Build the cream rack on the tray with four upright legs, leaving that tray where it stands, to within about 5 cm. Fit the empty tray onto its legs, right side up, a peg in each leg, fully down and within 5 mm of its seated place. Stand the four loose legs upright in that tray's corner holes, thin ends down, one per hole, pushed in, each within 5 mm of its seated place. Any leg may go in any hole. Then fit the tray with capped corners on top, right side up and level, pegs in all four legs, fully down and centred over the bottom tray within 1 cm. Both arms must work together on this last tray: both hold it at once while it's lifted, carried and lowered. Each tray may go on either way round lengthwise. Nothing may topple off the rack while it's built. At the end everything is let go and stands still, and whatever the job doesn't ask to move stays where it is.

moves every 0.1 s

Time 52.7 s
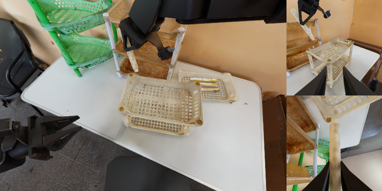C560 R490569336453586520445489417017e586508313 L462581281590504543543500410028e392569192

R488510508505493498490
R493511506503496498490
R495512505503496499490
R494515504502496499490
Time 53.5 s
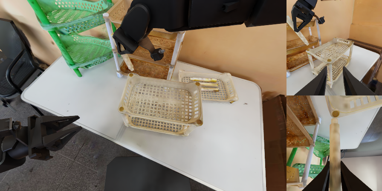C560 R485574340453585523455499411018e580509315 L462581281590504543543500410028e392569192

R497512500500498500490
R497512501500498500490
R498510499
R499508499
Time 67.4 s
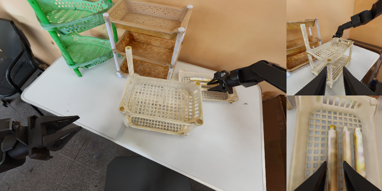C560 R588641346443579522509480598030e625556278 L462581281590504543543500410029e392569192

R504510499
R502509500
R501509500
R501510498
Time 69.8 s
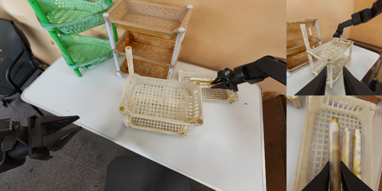C560 R590632347445581520499476597018e628550278 L462581281590504543543500410029e392569192

R495446515514483498490
R491457507511483497490
R488461503510483497490
R486459504512483498490
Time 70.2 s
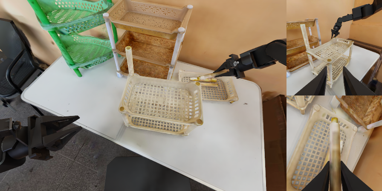C560 R586616350443580519476462589018e632542278 L462581281590504543543500410029e392569192

R482459501512483498490
R481461497511483497490
R476462495511482497490
R473462494512483498490
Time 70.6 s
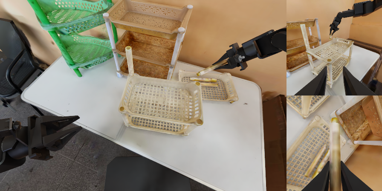C560 R578603350442580518455451575018e633535278 L462581281590504543543500410029e392569192

R470464492512483498490
R469467489511482497490
R466467488511482497490
R464467487511482497490
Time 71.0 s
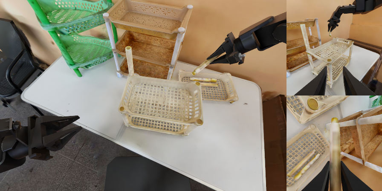C560 R567592346442580517438444555018e634531279 L462581281590504543543500410029e392569192

R461469485511482498490
R459471483511482498490
R458475483510483498490
R460477483509484498490
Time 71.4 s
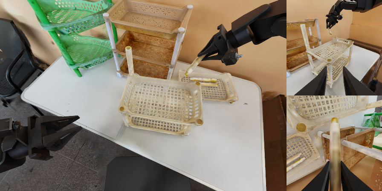C560 R555583342441580515428440535018e633528281 L462581281590504543543500410029e392569192

R470482487508487498490
R471483487508487498490
R469483486508487498490e490499512
R469483486507488498490e490499512
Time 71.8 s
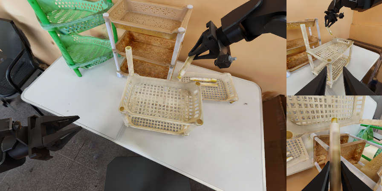C560 R544579337442581514421441517018e630526285 L462581281590504543543500410029e392569192

R467483485507487499490
R468483485509487498490
R470483486508488499490
R469487483507487498490
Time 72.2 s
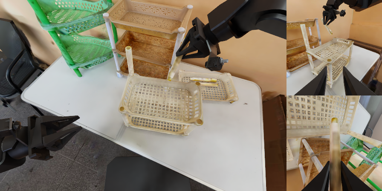C560 R531573332441580512419441496018e624525291 L462581281590504543543500410029e392569192

R469488484508487497490
R471488485508488498490
R470488484508487498490
R470490483508486497490
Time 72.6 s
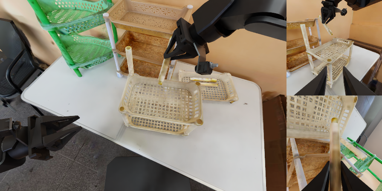C560 R520570327442581512419445478018e618523297 L462581281590504543543500410029e392569192

R472490484507488498490
R472491483508487498490
R471492483509486497490
R475492485507488498490
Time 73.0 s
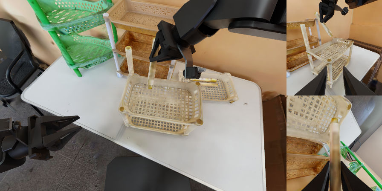C560 R508567322443581511423451460018e609520303 L462581281590504543543500410029e392569192

R472492483507487498490
R473495483509486497490
R478495486507489497490
R477496483507488497490
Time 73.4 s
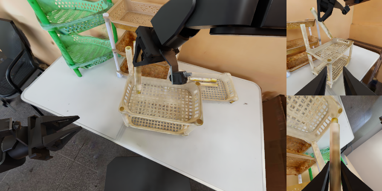C560 R499565317443582510429457445018e600517309 L462581281590504543543500410029e392569192

R476498484509486497490
R470498480511482496490
R471499478511482496490
R476502481510483496490
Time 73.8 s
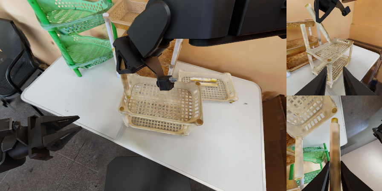C560 R487565310444582510442470424018e587512313 L462581281590504543543500410029e392569192

R479504482510483496490
R483506485511483495490
R485507487511484495490
R489510490511485496490
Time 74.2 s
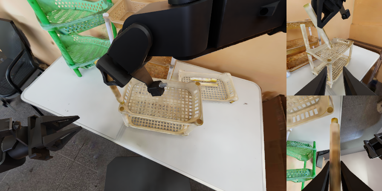C560 R480568303446583509462484409018e577507316 L462581281590504543543500410029e392569192

R491512490511484496490
R497515494508489496490
R499513499505494497490
R500512501504496498490
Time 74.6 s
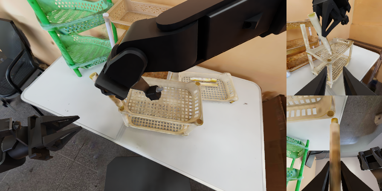C560 R478573300447584509476494403018e571505316 L462581281590504543543500410029e392569192

R500510502503497498490
R499509500502497498490
R499507501503497499490
R499507501503497499490
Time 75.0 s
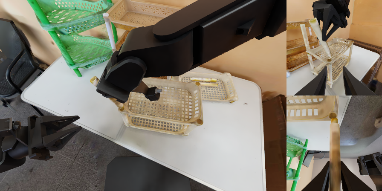C560 R477576300447585509480498402018e570505316 L461581281590504543543500410029e392569192

R500508501502497498490
R500506501
R500503503
R500501502
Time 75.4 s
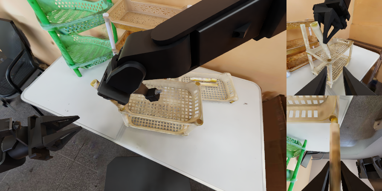C560 R477578299448585508482499402018e568505317 L461581281590504543543500410029e392569192

R500501503
R500501502
R500501502
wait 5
R500503500500500499490
R500505500500501498490
R500507500
R500507500
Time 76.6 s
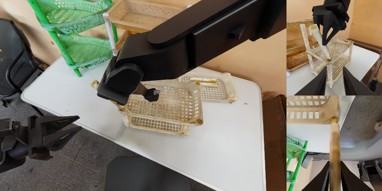C560 R477580300450586510482500402018e567505317 L461581281590504543543500410029e392569192

R501508500
R500507499
R500504499
R500502499
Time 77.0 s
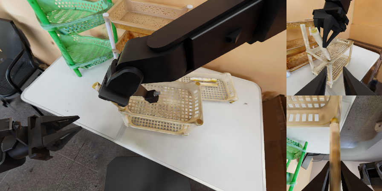C560 R477581300450586510482500402018e566507317 L461581281590504543543500410029e392569192

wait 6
R500502498
R500502498
R500502496
R500502496
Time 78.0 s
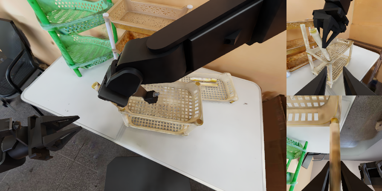C560 R477581300449586510481500402018e566507317 L461581281590504543543500410029e392569192

R499503496
R497503497
R496503497
R495503498
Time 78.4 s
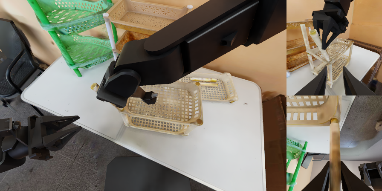C560 R476582300450586510481500402018e565508317 L461581281590504543543500410029e392569192

R497501499
R498500499
hold
hold
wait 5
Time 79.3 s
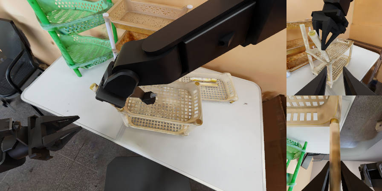C560 R475582300450586510481500402018e565508317 L461581281590504543543500410029e392569192

R503499499501500505490
R506499498502500510490
R513500497502500513490
R519500497501500513490
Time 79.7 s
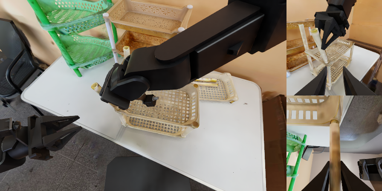C560 R476582300437577512482501402018e570512317 L461581281590504543543500410029e392569192

R518501496501500512490
R516501497501501510490
R514501496501500508490
R513500497501500508490
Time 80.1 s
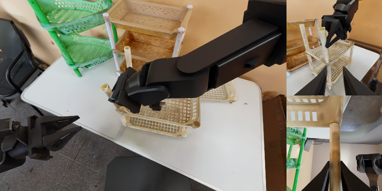C560 R479582299427567514481501402018e579518316 L462581281590504543543500410029e392569192

R513500497501500508490
R513500497501500508490
R511500497500501506490
R508500498e513509496
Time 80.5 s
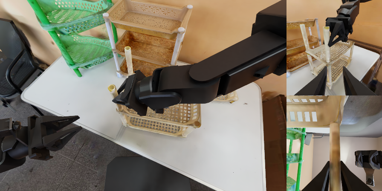C560 R482582299420558515481500402018e586522314 L462581281590504543543500410029e392569192

R504499498e508506497
R503498499
R503498500
R504498500
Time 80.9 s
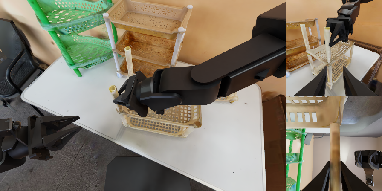C560 R483582298420558515481500402018e587524314 L462581281590504543543500410029e392569192

R503498500
hold
hold
hold
R500500500501500500514
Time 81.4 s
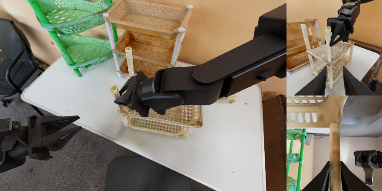C560 R483582298420558515481500402019e588524314 L462581281590504543543500410029e392569192

R500500500501500500514
R500500500500500500512
hold
hold
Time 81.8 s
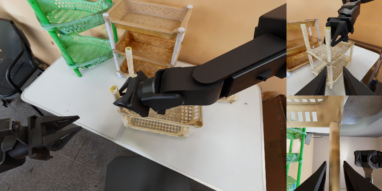C560 R483582298420558515481500402030e589523313 L462581281590504543543500410029e392569192

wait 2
R518487499498502500500
R537473498495504501500
R537472504492509503500
R522477511491513504500
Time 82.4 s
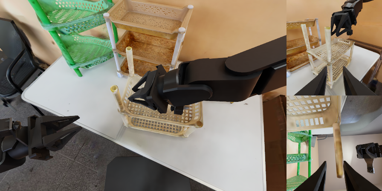C560 R496576299421559518471490405030e602520307 L462581281590504543543500410029e392569192

R511489511488513504500
R511494510487513505500
R515498517488515504500
R516499518488515504500
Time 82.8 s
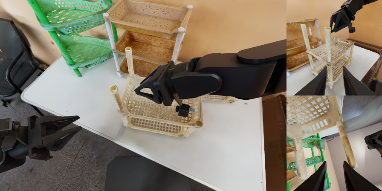C560 R500574303422559521455470416030e610524303 L462581281590504543543500410029e392569192

R518501521488515504500
R520504523487515504500
R523506527488516504500
R524507529488516503500
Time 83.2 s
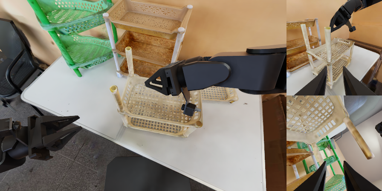C560 R507576308423559524444455431030e617527297 L462581281590504543543500410029e392569192

R527509528487516503500
R527509530488516503500
R530511529488516503500
R530512530488516503500
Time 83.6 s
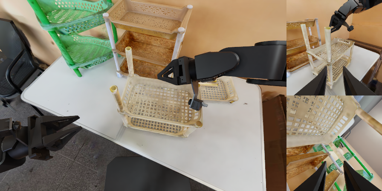C560 R518580318426561528434439456030e625529289 L462581281590504543543500410029e392569192

R521508522493511502500
R521509522494510501500
R523510522490512502500
R522510521492511501500
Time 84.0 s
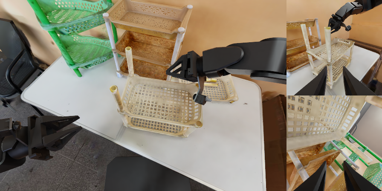C560 R526584324428563530430433474030e629530285 L462581281590504543543500410029e392569192

R524511522493511501500
R525512521490512503500
R524511520492510502500
R526512522493511501500
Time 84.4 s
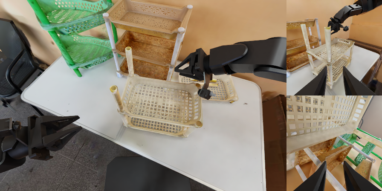C560 R534588330430564532430429491030e632531281 L462581281590504543543500410029e392569192

R526512522491512502500
R524512520492510501500e504507492
R527513521492512501500e504508492
R527514522490513503500
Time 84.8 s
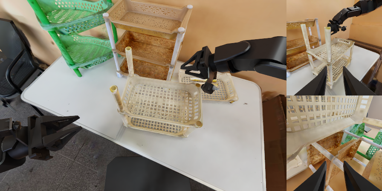C560 R542593336432566532433427510030e633534279 L462581281590504543543500410029e392569192

R524513518492511502500
R528514521492512501500
R528515520490512502500
R525513519493510501500
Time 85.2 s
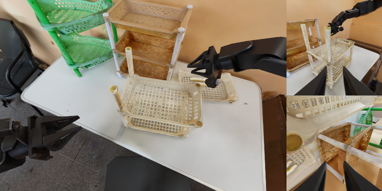C560 R551598342435569533437427528030e634535278 L462581281590504543543500410029e392569192

R526515518492512501500
R528517518489513502500
R524514516492510501500
R524514518492511502500
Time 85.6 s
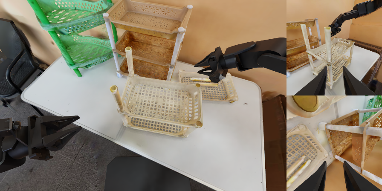C560 R560604346438571533445431546030e634536277 L462581281590504543543500410029e392569192

R524517517489513503500
R520515515492510501500
R520515514492510502500
R521517515489513503500
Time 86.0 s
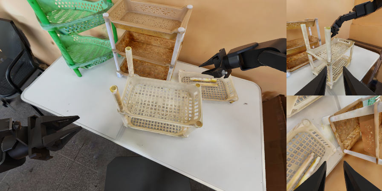C560 R568610350440574531455437563030e633537278 L462581281590504543543500410029e392569192

R526523517487515502500
R527523516486516503500
R525522514487516503500
R525522513487515503500
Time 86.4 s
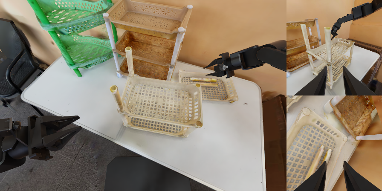C560 R578618354443577528472449581030e630540281 L462581281590504543543500410029e392569192

R522523509487515503500
R521522509487516503500
R518522505487516503500
R516520505488515502500
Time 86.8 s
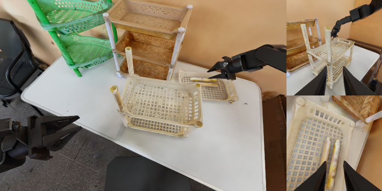C560 R585626355445580525492465593030e627544284 L462581281590504543543500410029e392569192

R510513503492509502500
R505512503495507501500
R503512502496506501500
R501513501496505502500
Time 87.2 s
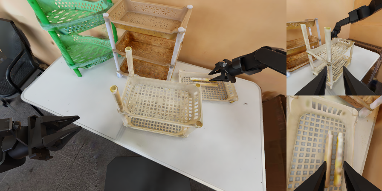C560 R588631355446581523501473596030e624546285 L462581281590504543543500410029e392569192

R501511501496504502500
R501508502497504501500
R500507502497504501500
R499508500497503501500
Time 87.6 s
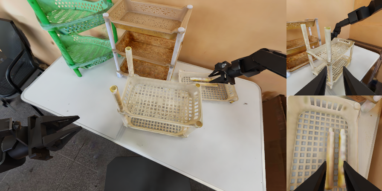C560 R589634355446581522505477597030e623547286 L462581281590504543543500410029e392569192

R499509501497503501500
R499506501498503501500
R499503502
R498501501
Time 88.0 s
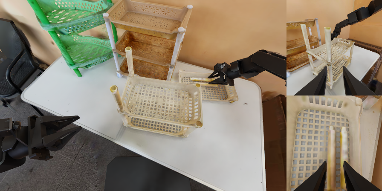C560 R589636354446582522508479597030e622549287 L462581281590504543543500410029e392569192

R498500502
R498500502
R498500502
R498500501
R498500501
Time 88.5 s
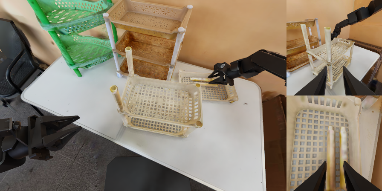C560 R589636355446581522509479597030e621549287 L462581281590504543543500410029e392569192

hold
hold
hold
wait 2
R501505498499499502500
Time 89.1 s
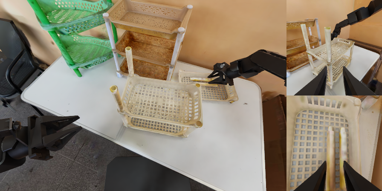C560 R589636355445581522509479597030e621549287 L462581281590504543543500410029e392569192

R501509497499499503500
R504516498
R503516497
R503513497
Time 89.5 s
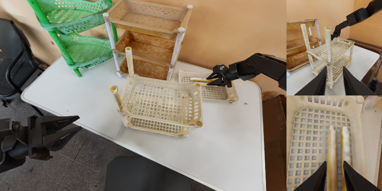C560 R589640355443579521509480598030e618551289 L462581281590504543543500410029e392569192

R502510498
R503510499
R502511498
R501511497
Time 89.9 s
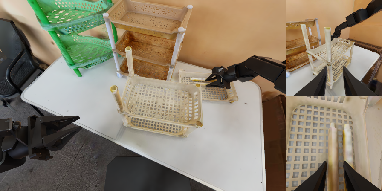C560 R589643355443579522509480598030e617552290 L462581281590504543543500410029e392569192

R502511498
R502508498
R502505498
R502502498
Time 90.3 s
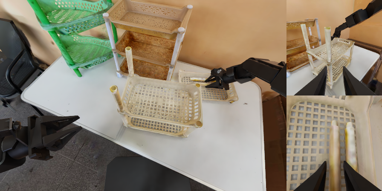C560 R589645354443580521509480598030e615553291 L462581281590504543543500410029e392569192

R502502499
R502502499
R502501499
hold
hold
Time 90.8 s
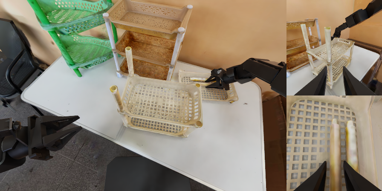C560 R589645354444580521509480598030e615553291 L462581281590504543543500410029e392569192

R500500500500499500469
R500500500500500500469
R500499501500500500482
R500499501500500500483
